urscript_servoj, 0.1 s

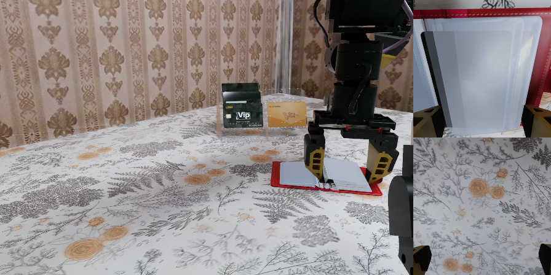R joints 16 81 72 -69 -1 -4, 267 -227 170, 18 7 -98, 34 -94 0, 92. L joints -52 107 66 -50 0 4, 197 57 22, -1 2 -100, -83 -56 0, 66. Camera -8 536 228, 69 -65 -30, -69 -73 0
servoj([0.2806, 1.4215, 1.2486, -1.1982, -0.0194, -0.0659]) # right
rq_move(5) # right
servoj([-0.9055, 1.8709, 1.1537, -0.8698, -0.0054, 0.0685]) # left
rq_move(77) # left

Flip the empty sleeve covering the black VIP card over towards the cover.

rq_move(8) # right
servoj([-0.9075, 1.8708, 1.1483, -0.8635, -0.0053, 0.0668]) # left
rq_move(90) # left
